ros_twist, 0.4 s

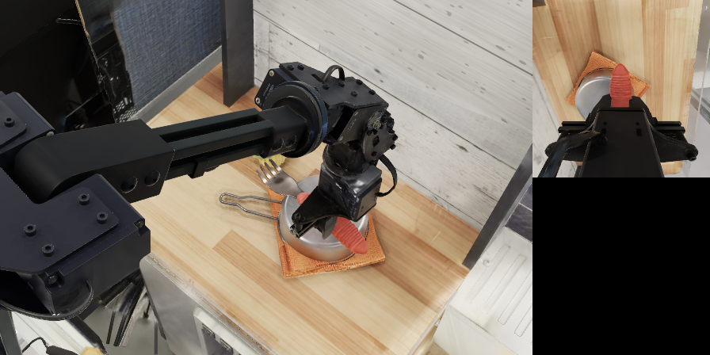R 305 -25 82, 0 1 -100, -99 11 0, 20. Camera 36 -178 612, 41 36 -84, 65 -76 0

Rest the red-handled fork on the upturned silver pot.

twist: {linear: {x: 0.048, y: 0.035, z: -0.035}, angular: {x: 0.00, y: 0.01, z: 0.05}}
gripper: {position: 0.000}
